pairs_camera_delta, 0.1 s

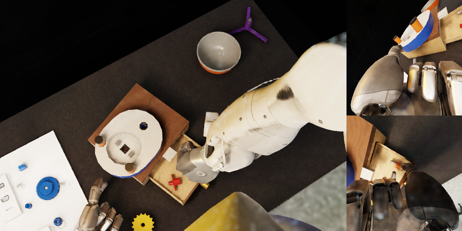R 66 113 906, -3 -15 99, 81 -59 -7, 27, tips -43 -76 195, -40 -112 198, -22 -78 99, -2 -81 93, 16 -87 81. L -168 171 846, 36 -89 28, 0 30 95, 54, tips -49 65 193, -48 132 199, -20 79 100, 0 81 94, 18 85 83. Camera 955, 0 -30 -95

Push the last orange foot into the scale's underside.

R: position x=+0 y=+1 z=+4 rotation rx=+0.4 ry=-0.4 rz=-0.4 grip=-1 thumb thumb_x=+0 thumb_y=+0 thumb_z=+0 index index_x=+0 index_y=+0 index_z=+0 middle middle_x=+0 middle_y=+0 middle_z=+0 little little_x=+0 little_y=+0 little_z=+0 | L: position x=+0 y=+0 z=+0 grip=+2 thumb thumb_x=+0 thumb_y=+0 thumb_z=+0 index index_x=+0 index_y=-1 index_z=+0
